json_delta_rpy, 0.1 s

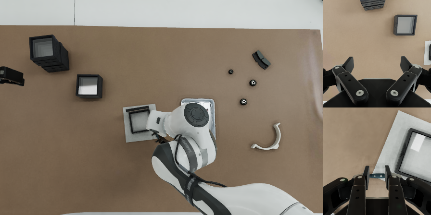R 435 4 38, -16 30 -94, 87 49 0, 28. L 581 421 315, 3 -1 -100, 0 -100 1, 88. Camera 427 7 886, 15 -3 -99, 0 -100 3

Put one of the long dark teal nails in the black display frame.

{"right": {"position": {"x": 0.9, "y": 1.3, "z": 3.0}, "rotation": {"roll": -0.1, "pitch": 0.0, "yaw": -1.9}, "grip": 0.00}}
